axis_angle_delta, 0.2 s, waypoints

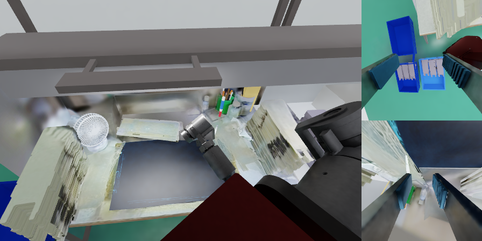R 415 -493 72, 31 -63 -71, 73 64 -24, 34. L 404 375 337, 29 -3 -96, -64 -75 -17, 74. Base. Head -39 45. Camera 39 -48 739, 55 -45 -71, -63 -78 0

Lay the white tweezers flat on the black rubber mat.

right position: -0.1 -5.4 -1.8; rotation: 0.76 -0.19 -0.62 16.5; gripper: 3.4
left position: 0.0 0.0 0.0
base: 0.0 0.0 0.0
head: 0.0 -0.1
